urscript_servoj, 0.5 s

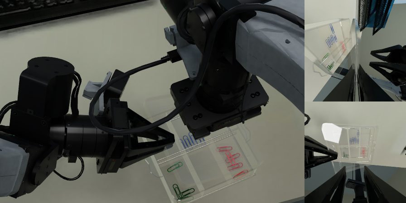R joints 29 98 85 -76 0 5, 274 -79 145, 1 1 -100, 40 -92 0, 43. L joints -19 94 32 24 59 -62, 269 -15 103, 10 -94 -31, 13 -30 95, 8. Camera 2 -7 707, 48 1 -88, 2 -100 -1
servoj([0.5060, 1.7166, 1.4771, -1.3201, 0.0018, 0.0952]) # right
rq_move(144) # right
servoj([-0.3351, 1.6439, 0.5626, 0.4261, 1.0347, -1.0813]) # left
rq_move(235) # left

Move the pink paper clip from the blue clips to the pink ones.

rq_move(142) # right
servoj([-0.3446, 1.6294, 0.5645, 0.3413, 0.9778, -1.0449]) # left
rq_move(196) # left
